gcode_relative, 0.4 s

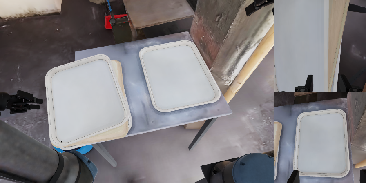R 349 -388 468, 50 19 -85, 4 -98 -20, 88. L 450 404 127, 15 -69 -71, -6 71 -70, 43. Camera -2 -2 723, 57 -6 -82, -19 -98 -7

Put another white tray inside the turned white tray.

T2 G91 G1 X3.4 Y-14.3 Z-15.6 A0.0 B0.0 C0.0 S43.3
